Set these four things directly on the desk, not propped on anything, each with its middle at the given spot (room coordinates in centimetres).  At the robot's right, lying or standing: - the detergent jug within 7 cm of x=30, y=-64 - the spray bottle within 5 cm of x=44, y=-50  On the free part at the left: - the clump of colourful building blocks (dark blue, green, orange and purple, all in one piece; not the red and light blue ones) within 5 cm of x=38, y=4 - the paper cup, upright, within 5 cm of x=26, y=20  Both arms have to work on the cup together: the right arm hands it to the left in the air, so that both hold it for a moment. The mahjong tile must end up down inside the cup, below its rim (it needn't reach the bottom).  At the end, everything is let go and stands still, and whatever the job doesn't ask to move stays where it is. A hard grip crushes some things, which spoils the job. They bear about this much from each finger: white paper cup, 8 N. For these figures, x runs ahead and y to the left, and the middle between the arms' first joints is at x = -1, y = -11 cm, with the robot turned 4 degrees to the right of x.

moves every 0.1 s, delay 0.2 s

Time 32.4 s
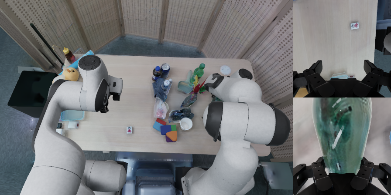C568 R620766358500600500582500442060e573625286 L458704330498600497493497400085e449618214

hold
hold
R500501500500500500525
R500501500500500500525
R500501500500500500525
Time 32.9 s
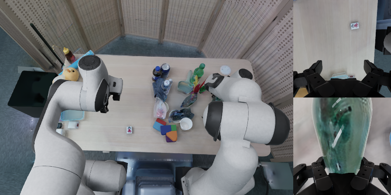C568 R620766358500600500582501442060e573625286 L458704330498600497493497400085e449618214

R500500501500500500518
R500499501500500500509
hold
hold
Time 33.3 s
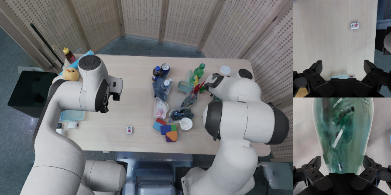C568 R620767358500600500582500442085e573625286 L458704330498600497493497400085e449618214

R500488499 L506502498500496500495
R500477499 L511505496500493500495
R497466496500499500500 L517507493500491500500
R496464493 L518508493501489500500
R496466492499498499500 L518507493501489500500
